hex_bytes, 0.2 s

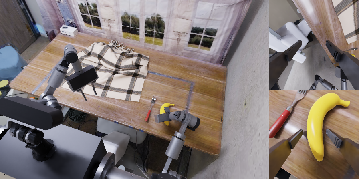R 186 1047 579, -9 87 48, 98 0 19, 60. L -259 902 636, 18 96 -21, 77 0 64, 61. Camera 1067, 0 80 60, 100 0 0

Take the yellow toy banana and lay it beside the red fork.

8257FD6208028008025AB800800800800800800540
